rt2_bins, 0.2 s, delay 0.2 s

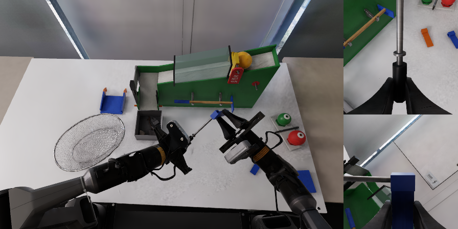R 284 -121 332, 72 69 10, 39 -51 77, 23. L 223 -15 250, 52 -56 -64, -78 -62 -9, 14. Camera 3 0 875, 46 5 -89, 6 -100 -2

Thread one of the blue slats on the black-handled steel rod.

0 128 128 128 128 128 128 224 127 128 129 128 128 128 255
